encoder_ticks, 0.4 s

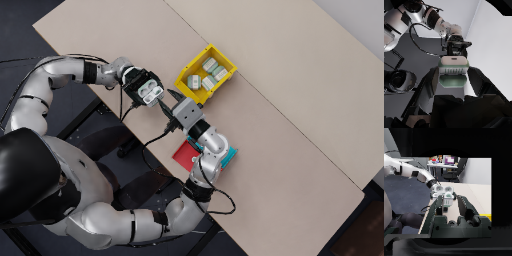R joints -58 -45 20 9 52 24 68, 298 -8 235, -5 99 -15, 100 5 3, 26. L joints -55 51 -73 13 75 44 70, 279 27 207, 4 -87 50, 100 3 -3, 53. Camera 232 -182 838, 10 13 -99, 75 -66 -1
1382,1538,2278,2149,2642,2322,2825,26,1424,2625,1217,2192,2902,2544,2846,53

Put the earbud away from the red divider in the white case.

1290,1473,2372,2242,2503,2296,2964,25,1424,2625,1217,2192,2902,2544,2846,12
